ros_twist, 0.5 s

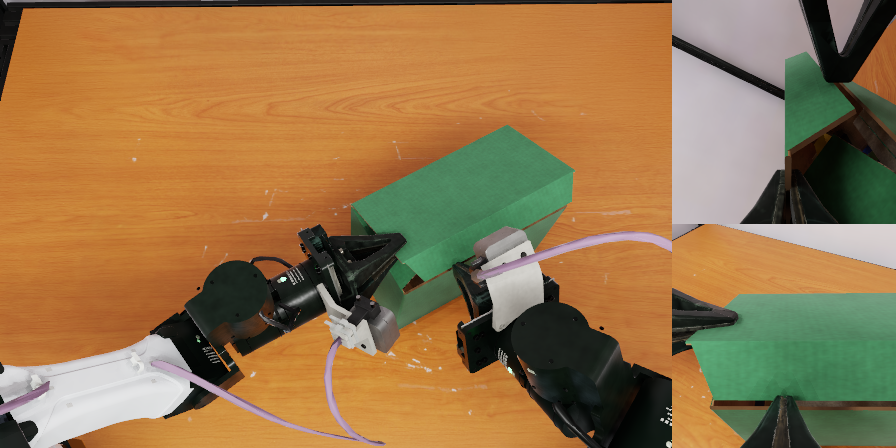R 212 -124 209, 78 42 -46, 46 -89 -2, 0. L 245 -55 210, 48 -88 0, -40 -22 -89, 2. Camera -7 -6 850, 40 2 -92, 0 -100 -2

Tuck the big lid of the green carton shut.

right_twist: {linear: {x: 0.009, y: 0.002, z: -0.007}, angular: {x: 0.00, y: 0.00, z: -0.01}}
right_gripper: {position: 0.000}
left_twist: {linear: {x: 0.000, y: 0.000, z: 0.001}, angular: {x: 0.00, y: 0.00, z: 0.00}}
left_gripper: {position: 0.000}
